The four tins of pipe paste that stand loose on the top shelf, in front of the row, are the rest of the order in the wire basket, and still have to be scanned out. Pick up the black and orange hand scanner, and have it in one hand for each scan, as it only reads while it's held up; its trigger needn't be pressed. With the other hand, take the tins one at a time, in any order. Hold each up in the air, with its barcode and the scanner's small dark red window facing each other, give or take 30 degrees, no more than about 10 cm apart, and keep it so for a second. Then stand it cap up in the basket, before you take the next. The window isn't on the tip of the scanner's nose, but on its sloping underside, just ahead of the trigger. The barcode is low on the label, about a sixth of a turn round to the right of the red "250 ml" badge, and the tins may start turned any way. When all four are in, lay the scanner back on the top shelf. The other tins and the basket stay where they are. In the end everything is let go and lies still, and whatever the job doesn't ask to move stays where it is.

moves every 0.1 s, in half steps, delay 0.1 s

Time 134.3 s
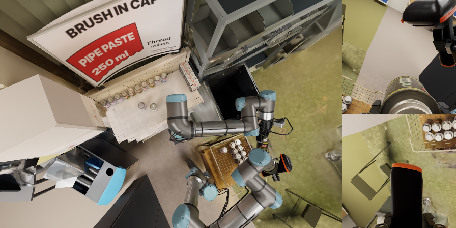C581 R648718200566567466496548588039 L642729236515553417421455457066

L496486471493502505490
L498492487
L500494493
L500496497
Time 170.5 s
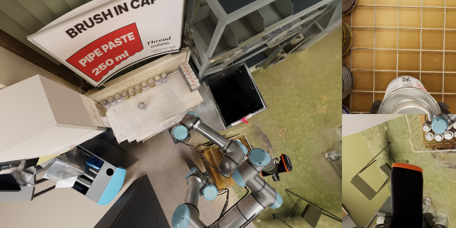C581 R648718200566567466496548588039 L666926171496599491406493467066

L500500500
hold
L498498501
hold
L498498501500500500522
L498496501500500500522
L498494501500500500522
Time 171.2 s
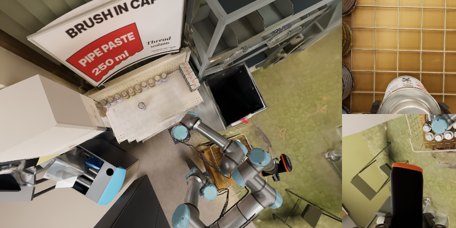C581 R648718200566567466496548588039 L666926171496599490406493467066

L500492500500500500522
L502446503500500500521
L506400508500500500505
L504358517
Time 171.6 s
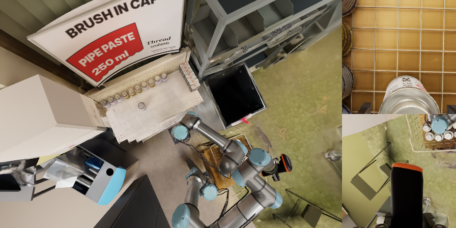C581 R648718200566567466496548588039 L666923171496599490406493467088

L503332525
L495322541
L494362536
L488362548
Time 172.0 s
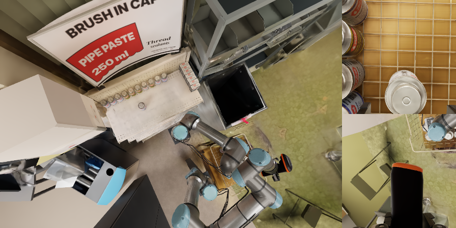C581 R648718200566567466496548588039 L666905174496599491406493467088

L478366565
L469360584
L460354599
L466388580
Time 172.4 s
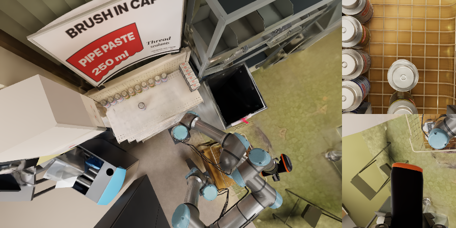C581 R648718200566567466496548588039 L664888181496599491406493467088

L465386586
L463384590
L460372599
L456360607
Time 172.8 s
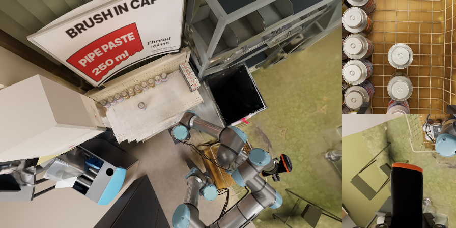C581 R648718200566567466496548588039 L660874191496599491406493467088

L464392584
L462388588502500499500
L462384591
L459372601504498499500
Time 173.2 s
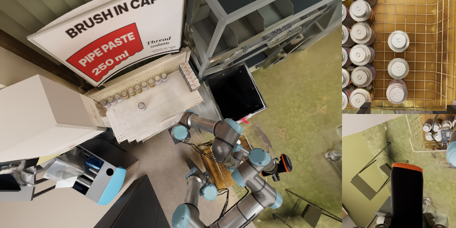C581 R648718200566567466496548588039 L655859203496599491406493467088

L456362610
L465392586
L462388588
L460386592
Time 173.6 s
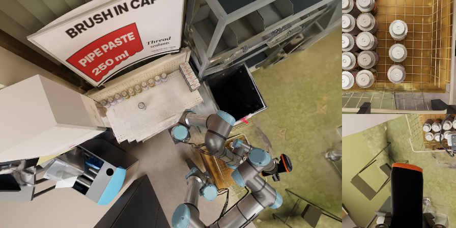C581 R648718200566567466496548588039 L650844214497600492406494466088

L455374603
L451366614502500499500
L461396589
L458396593
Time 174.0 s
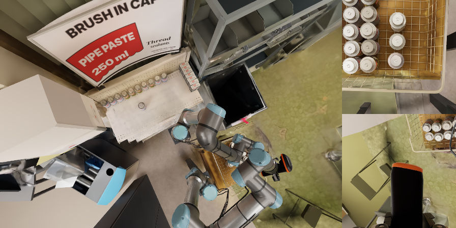C581 R648718200566567466496548588039 L646829226497600492406495466088

L455394599503500498500
L448386610
L442378622
L454406597
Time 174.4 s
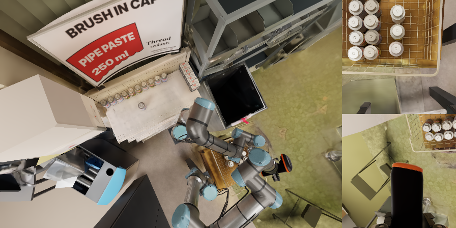C581 R648718200566567466496548588039 L640816238498600493406496466088

L450406602503498500500
L446404607
L440396619
L432390629503498500500
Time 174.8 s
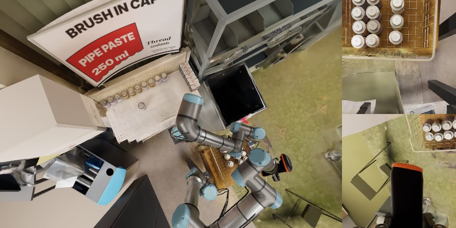C581 R648718200566567466496548588039 L634804250498600494406496465088

L447416602
L443416607
L440416612503500498500
L433408624
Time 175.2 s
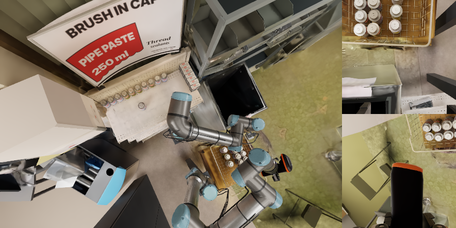C581 R648718200566567466496548588039 L627793264498600495407496464088

L427400635
L442422605
L440420609
L438418613502500499500
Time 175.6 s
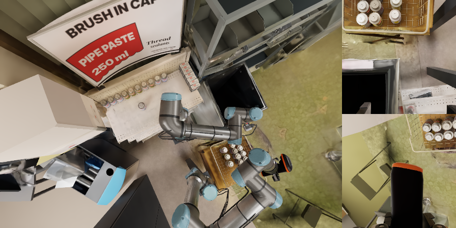C581 R648718200566567466496548588039 L619782279499600496407497465088

L432410625
L425402637504498499500
L441424606
L440422609
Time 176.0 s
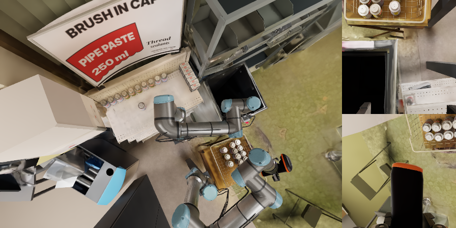C581 R648718200566567466496548588039 L612772293499600497407498464088

L438418613
L432410625
L425402637
L441424606
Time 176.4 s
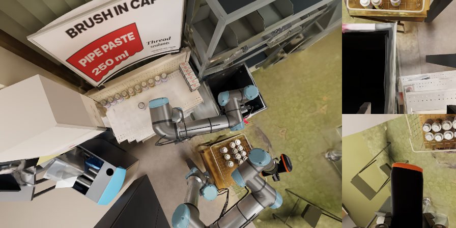C581 R648718200566567466496548588039 L604762307499600498407498464088

L440422609502500499500
L438420613
L432412625503498498500
L425404637
